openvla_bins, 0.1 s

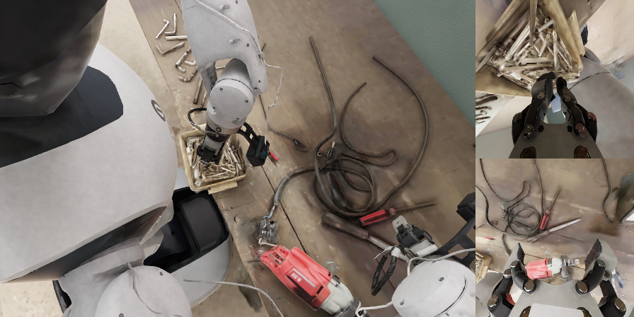R 331 155 536, 44 -7 90, 65 72 -26, 120. L -77 3 740, -31 54 78, -26 75 -61, 3. Camera 775, 0 -33 -94

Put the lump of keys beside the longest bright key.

128 128 128 128 128 128 255 129 126 126 120 126 128 0
